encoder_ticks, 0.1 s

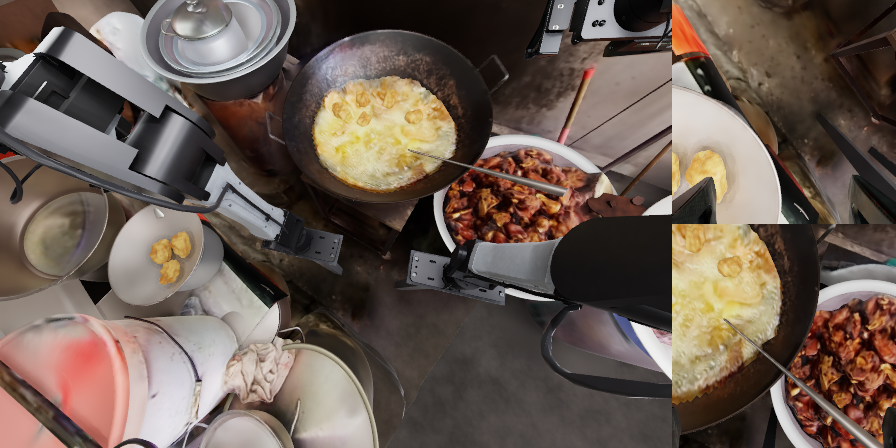R joints -7 79 97 -78 -7 -12, 304 -210 542, 50 6 -87, 11 -99 0, 98. L joints 88 94 88 -76 12 53, 46 510 419, 21 11 -97, 55 -83 2, 65. Camera -84 4 798, 26 19 -95, 24 -96 -12
1966,2946,3147,1158,1971,1914,98,3048,3121,3046,1178,2181,2656,65

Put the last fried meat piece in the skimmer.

1966,2946,3147,1158,1971,1914,98,3030,3103,3051,1173,2179,2644,66
